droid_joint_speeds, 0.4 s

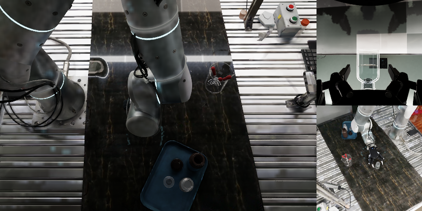R joints 9 -45 -19 124 90 7 13, 361 240 38, 10 93 -35, -99 10 0, 78. Camera 374 -344 837, -1 37 -93, 100 0 -1

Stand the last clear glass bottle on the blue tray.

[0.00, 0.01, 0.00, 0.00, 0.00, 0.00, 0.00, 0.60]
